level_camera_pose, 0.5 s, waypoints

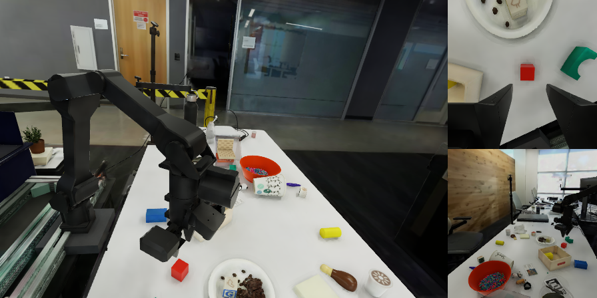R -50 399 351, 0 100 -1, -44 0 -90, 46. Camera 499, 5 41 91, 99 -11 0
R487600338500600499456500410046

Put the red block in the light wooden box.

R487617338500600500456500410046
